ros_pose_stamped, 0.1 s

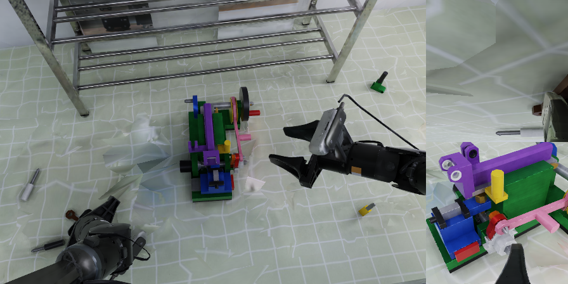R 367 -117 119, 54 72 -42, 81 -59 2, 60. L 296 297 16, 42 48 -77, -76 65 -1, 7. Camera 92 59 676, 47 -7 -88, -14 -99 0
right_pose: {position: {x: 0.3669, y: -0.1175, z: 0.1195}, orientation: {x: -0.750, y: -0.386, z: -0.483, w: 0.234}}
right_gripper: {position: 0.0596}
left_pose: {position: {x: 0.2959, y: 0.2972, z: 0.0159}, orientation: {x: -0.395, y: 0.853, z: 0.138, w: 0.313}}
left_gripper: {position: 0.0072}

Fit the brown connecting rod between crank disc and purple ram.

right_pose: {position: {x: 0.3670, y: -0.1174, z: 0.1197}, orientation: {x: -0.750, y: -0.387, z: -0.483, w: 0.234}}
right_gripper: {position: 0.0598}
left_pose: {position: {x: 0.2957, y: 0.2983, z: 0.0185}, orientation: {x: -0.395, y: 0.852, z: 0.143, w: 0.313}}
left_gripper: {position: 0.0000}
